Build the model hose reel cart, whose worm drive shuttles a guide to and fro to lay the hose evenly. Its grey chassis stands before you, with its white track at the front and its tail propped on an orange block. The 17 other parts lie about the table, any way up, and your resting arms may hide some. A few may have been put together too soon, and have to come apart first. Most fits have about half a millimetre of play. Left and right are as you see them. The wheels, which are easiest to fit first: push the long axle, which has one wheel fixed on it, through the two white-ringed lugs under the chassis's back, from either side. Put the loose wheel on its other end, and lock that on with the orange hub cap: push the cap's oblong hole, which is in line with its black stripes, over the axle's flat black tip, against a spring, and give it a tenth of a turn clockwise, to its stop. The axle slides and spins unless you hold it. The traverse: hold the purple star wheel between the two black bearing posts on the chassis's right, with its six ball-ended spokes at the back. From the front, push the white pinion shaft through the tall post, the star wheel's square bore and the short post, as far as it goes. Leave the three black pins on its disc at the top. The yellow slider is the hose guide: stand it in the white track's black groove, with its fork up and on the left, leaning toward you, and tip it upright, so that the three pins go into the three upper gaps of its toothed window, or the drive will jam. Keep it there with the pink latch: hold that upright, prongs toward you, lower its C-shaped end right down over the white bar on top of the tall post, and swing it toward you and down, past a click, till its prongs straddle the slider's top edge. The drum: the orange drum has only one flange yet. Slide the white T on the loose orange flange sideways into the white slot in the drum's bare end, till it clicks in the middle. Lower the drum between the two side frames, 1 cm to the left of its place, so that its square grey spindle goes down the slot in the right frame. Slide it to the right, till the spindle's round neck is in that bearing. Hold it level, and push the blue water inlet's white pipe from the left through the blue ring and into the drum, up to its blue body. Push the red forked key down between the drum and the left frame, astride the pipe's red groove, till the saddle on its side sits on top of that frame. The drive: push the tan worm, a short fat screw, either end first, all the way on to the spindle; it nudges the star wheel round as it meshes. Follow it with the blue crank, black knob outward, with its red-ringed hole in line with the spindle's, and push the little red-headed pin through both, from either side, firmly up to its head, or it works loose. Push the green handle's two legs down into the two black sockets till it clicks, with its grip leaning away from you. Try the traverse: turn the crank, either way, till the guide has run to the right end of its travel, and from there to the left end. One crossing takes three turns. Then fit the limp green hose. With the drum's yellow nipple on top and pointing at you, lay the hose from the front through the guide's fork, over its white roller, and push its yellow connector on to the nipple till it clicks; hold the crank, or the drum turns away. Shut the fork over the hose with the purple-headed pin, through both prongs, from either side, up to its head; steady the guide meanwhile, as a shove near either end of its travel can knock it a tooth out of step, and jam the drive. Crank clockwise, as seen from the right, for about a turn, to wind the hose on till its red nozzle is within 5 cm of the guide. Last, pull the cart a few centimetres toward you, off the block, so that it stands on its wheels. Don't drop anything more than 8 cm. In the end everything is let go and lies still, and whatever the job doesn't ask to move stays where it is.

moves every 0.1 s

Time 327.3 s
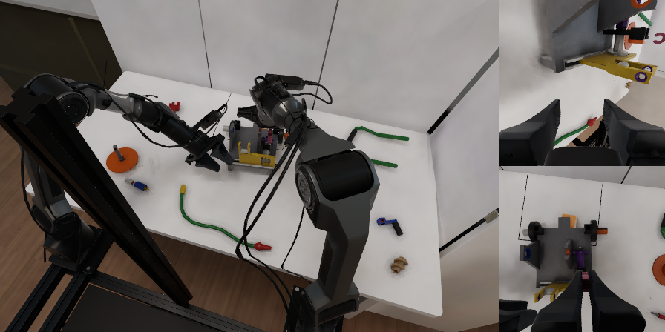C555 R515648393508588546598500483009 L483673375572566480566425490053

R493503507504498501491
R494500507504498501491
R494497506504499501491
R494495506504499501491
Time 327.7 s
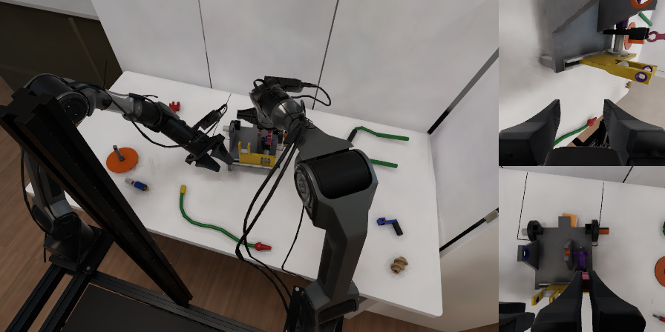C555 R515650393508588546599499483009 L483673375572566480566425490053

R494495505504499501491
R494495505503499501491
R494495505503499501491
R495496504503499501491
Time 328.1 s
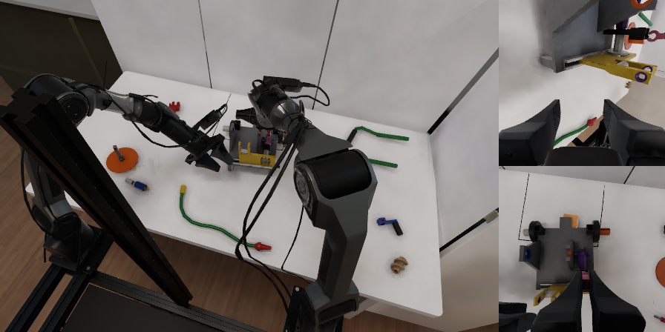C555 R514649394508588547599499484009 L483673375572566480566425490053

R497496504
R498496504
R499497503
R499497503
R499497503
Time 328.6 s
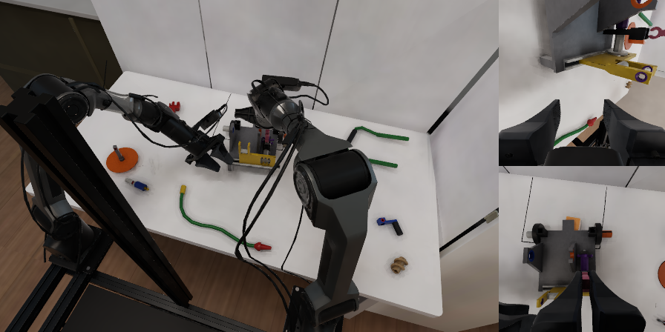C555 R514649395507587549599500484009 L483673375572566480566425490053

hold
R502500498
R502500498
R502500498
R501500498
R501501498
